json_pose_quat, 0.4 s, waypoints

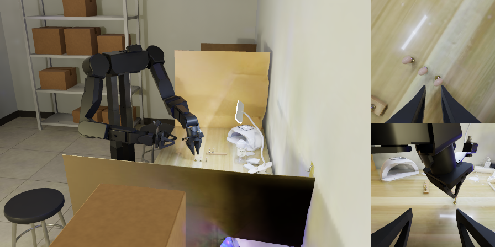R 491 -30 83, 75 66 -5, 66 -75 1, 61. L 619 13 40, 41 -11 -91, -28 -96 0, 21. Camera 1806 -1099 797, -71 62 -34, 66 75 0
{"right": {"position": [0.491, -0.030, 0.083], "rotation": [0.242, -0.676, -0.258, -0.646], "gripper": 0.061}, "left": {"position": [0.619, 0.013, 0.040], "rotation": [0.028, 0.967, -0.137, 0.214], "gripper": 0.021}}

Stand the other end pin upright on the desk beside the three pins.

{"left": {"position": [0.617, 0.007, 0.074], "rotation": [0.030, 0.964, -0.140, 0.225], "gripper": 0.017}}
